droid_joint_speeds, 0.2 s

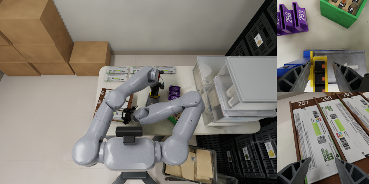R joints 2 -57 -37 -125 96 11 -31, 307 74 116, 33 58 -75, 87 -49 0, 39. L joints 2 -108 20 -30 -40 23 -69, 467 -185 156, -7 -29 -96, -95 31 -3, 36. Camera -91 -32 1212, 48 -1 -88, -1 -100 1

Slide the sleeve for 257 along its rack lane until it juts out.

[0.00, 0.00, 0.00, 0.00, 0.00, 0.00, 0.00, 0.52, -0.35, 0.68, -0.12, -1.10, -0.06, 0.23, 0.19, 0.56]
